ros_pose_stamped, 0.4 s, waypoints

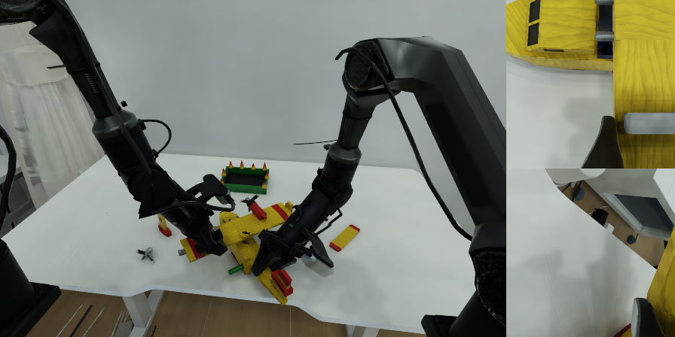R 180 -40 43, -40 58 -71, -41 58 71, 30. L 209 65 94, 28 -37 -88, -79 -61 0, 60. Camera -175 -57 511, 85 9 -52, 11 -99 0
right_pose: {position: {x: 0.1801, y: -0.0396, z: 0.0427}, orientation: {x: 0.278, y: -0.881, z: -0.365, w: 0.113}}
right_gripper: {position: 0.0300}
left_pose: {position: {x: 0.2086, y: 0.0652, z: 0.0942}, orientation: {x: 0.871, y: -0.428, z: 0.217, w: 0.109}}
left_gripper: {position: 0.0599}

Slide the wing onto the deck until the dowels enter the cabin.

right_gripper: {position: 0.0000}
left_pose: {position: {x: 0.2055, y: 0.0604, z: 0.0801}, orientation: {x: 0.861, y: -0.443, z: 0.224, w: 0.114}}
left_gripper: {position: 0.0194}
